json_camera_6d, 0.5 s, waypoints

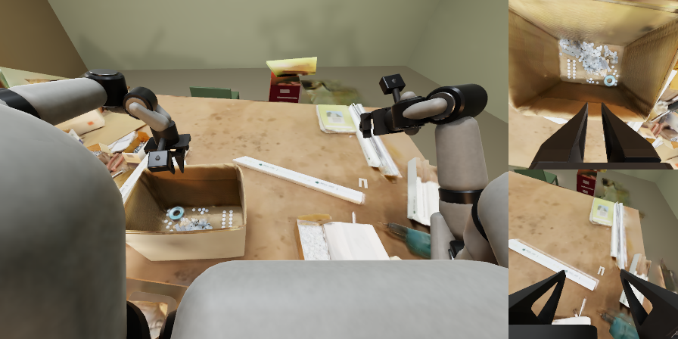R 366 -133 569, 12 -9 99, 98 -16 -14, 89. L -214 0 536, 2 79 62, -99 11 -10, 21. Base. Camera 659, 0 -70 -72
{"right": {"position": [0.366, -0.133, 0.569], "rotation": [-0.169, -0.984, -0.065, 0.978, -0.159, -0.136], "gripper": 0.089}, "left": {"position": [-0.214, 0.000, 0.536], "rotation": [0.148, 0.607, -0.780, -0.989, 0.107, -0.104], "gripper": 0.021}, "base": [0.000, 0.000, 0.000]}

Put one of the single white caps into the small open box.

{"right": {"position": [0.366, -0.133, 0.569], "rotation": [-0.168, -0.984, -0.066, 0.978, -0.158, -0.134], "gripper": 0.089}, "left": {"position": [-0.124, 0.093, 0.562], "rotation": [0.050, 0.469, -0.882, -0.999, 0.029, -0.041], "gripper": 0.023}, "base": [0.000, 0.000, 0.000]}
